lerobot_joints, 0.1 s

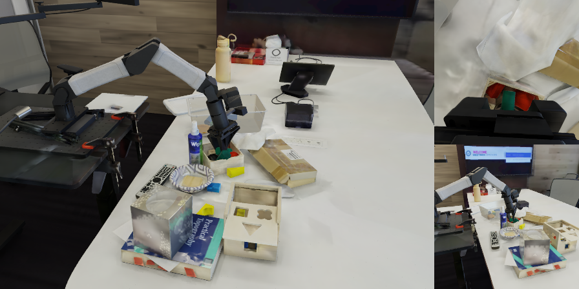R joints 13 160 124 -38 2 -39, 529 93 53, 28 4 -96, 76 -62 19, 27. Camera 704 -1005 726, -14 85 -50, 99 16 0
{"j1.pos": 13.4, "j2.pos": 159.9, "j3.pos": 124.0, "j4.pos": -37.9, "j5.pos": 1.7, "j6.pos": -38.5, "grip.pos": 37}

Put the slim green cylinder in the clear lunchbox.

{"j1.pos": 13.6, "j2.pos": 157.0, "j3.pos": 122.6, "j4.pos": -37.4, "j5.pos": 1.5, "j6.pos": -38.4, "grip.pos": 0}
